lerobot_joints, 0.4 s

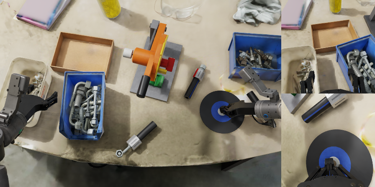R joints 30 53 -44 -68 43 39 52, 451 -270 23, 22 63 -74, 58 -70 -43, 0. L joints 8 25 -18 -117 -10 56 -33, 466 308 153, 77 -26 -58, -30 -95 3, 72. Camera 118 9 1100, 34 0 -94, 0 -100 0
{"right_j1.pos": 30.2, "right_j2.pos": 52.5, "right_j3.pos": -44.4, "right_j4.pos": -68.3, "right_j5.pos": 42.5, "right_j6.pos": 38.7, "right_j7.pos": 51.7, "right_grip.pos": 0, "left_j1.pos": 8.2, "left_j2.pos": 24.5, "left_j3.pos": -17.7, "left_j4.pos": -116.7, "left_j5.pos": -10.3, "left_j6.pos": 56.4, "left_j7.pos": -33.0, "left_grip.pos": 100}

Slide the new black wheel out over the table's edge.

{"right_j1.pos": 30.2, "right_j2.pos": 51.7, "right_j3.pos": -44.9, "right_j4.pos": -66.9, "right_j5.pos": 42.0, "right_j6.pos": 37.7, "right_j7.pos": 51.9, "right_grip.pos": 0, "left_j1.pos": 8.2, "left_j2.pos": 24.5, "left_j3.pos": -17.7, "left_j4.pos": -116.7, "left_j5.pos": -10.3, "left_j6.pos": 56.4, "left_j7.pos": -33.0, "left_grip.pos": 100}
